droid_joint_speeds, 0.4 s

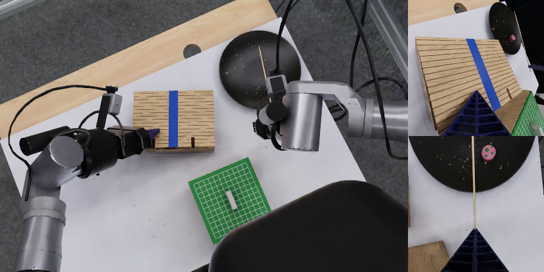R joints -29 -47 57 -103 -34 72 -15, 276 -212 68, 17 -5 -98, -26 -97 0, 1. L joints -37 29 -37 -55 94 53 123, 387 50 94, 11 -72 -68, -49 -64 59, 0. Camera 171 29 1129, 15 -7 -99, -43 -90 0

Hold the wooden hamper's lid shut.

[0.09, -0.47, 0.21, -0.34, -0.05, -0.37, -0.90, 1.00, -0.08, -0.17, 0.08, 0.44, 0.10, 0.04, 0.33, 1.00]
